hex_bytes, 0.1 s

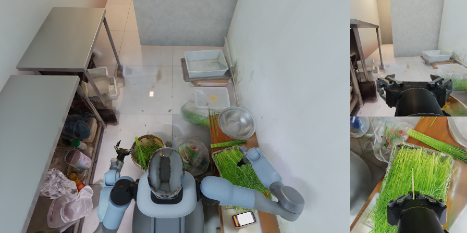R 509 1376 369, -4 100 5, 83 1 56, 5. L -333 1257 514, 15 27 95, 99 1 -16, 104. Camera 1841, 2 86 50, 100 -2 0

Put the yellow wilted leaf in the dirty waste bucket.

86D7AF7FA80981683EFFF800800800800800800000
